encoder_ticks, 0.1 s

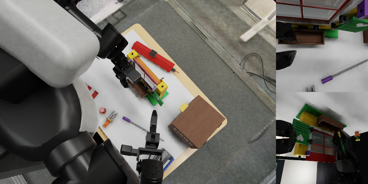R joints -2 -68 73 -107 52 15 -31, 270 -166 172, 67 66 -34, 24 24 94, 0. L joints -44 37 -87 -111 26 60 -18, 278 30 93, 1 -33 -94, -100 -3 0, 21. Camera 117 -236 1142, 15 19 -97, 78 -62 0
2026,1273,2878,829,2644,2215,1694,0,1544,2467,1055,788,2340,2729,1848,21

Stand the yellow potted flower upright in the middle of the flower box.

2026,1273,2878,829,2644,2215,1694,0,1538,2510,1027,720,2326,2753,1855,21
